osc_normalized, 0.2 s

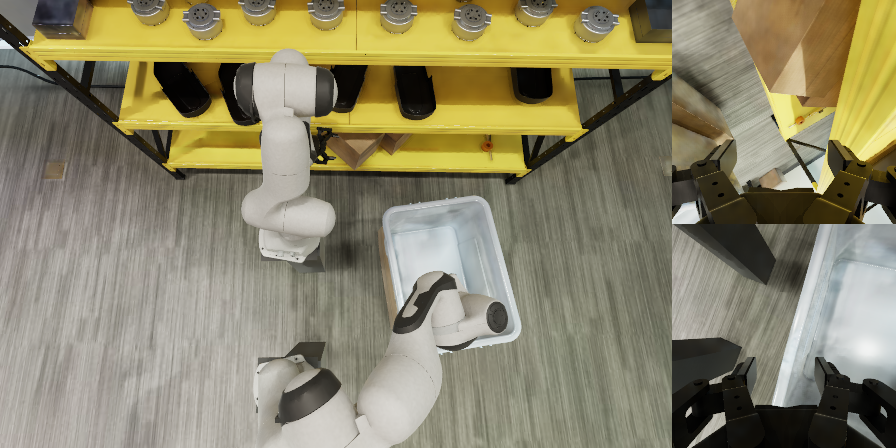R 404 15 543, -25 13 -96, 91 38 -18, 50. L 131 620 388, 74 22 -64, 17 85 49, 75. Camera 125 4 1648, 0 23 -97, 100 -2 0

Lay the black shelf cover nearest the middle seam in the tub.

[0.038, -0.151, 0.072, -0.023, -0.032, -0.032, -0.18, 0.024, 0.005, 0.073, 0.023, 0.085, -0.088, -0.66]
